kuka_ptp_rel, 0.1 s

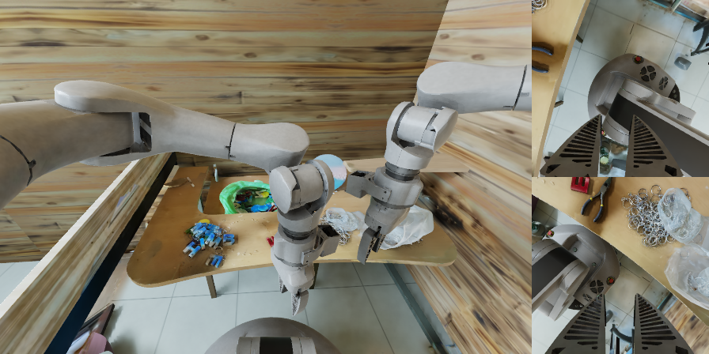R joints 43 -61 -118 -114 142 -74 -44, 249 -235 185, 0 0 -100, 62 -79 0, 48. L joints -21 18 103 -109 -152 61 63, 163 -31 120, 0 0 -100, -91 -42 0, 49. Base. Camera -114 22 645, 84 1 -54, 1 -100 0

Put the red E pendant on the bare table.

R: GRIP(49.0)
L: GRIP(50.4)
SET_base({forward 5.0, left 0.6, turn_left 0.06})
